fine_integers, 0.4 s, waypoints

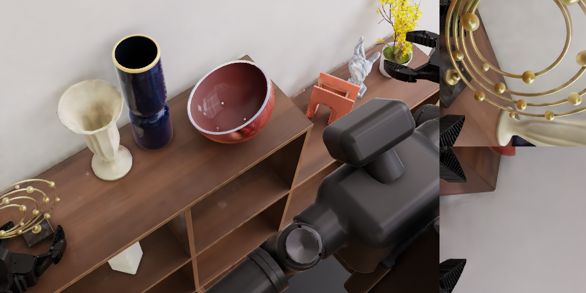R 264 -329 541, 92 25 -30, 27 -96 1, 105. L 437 606 409, 73 -62 -30, -65 -76 0, 105. Camera -169 522 1539, 40 -29 -87, -59 -81 0
26412,-32863,54134,-23901,-3301,-17638,10520,43699,60600,40853,21104,-7812,15504,10520

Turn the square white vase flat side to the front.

26412,-32863,54134,-23901,-3301,-17637,10520,34159,65770,43880,22021,-6595,16589,10512
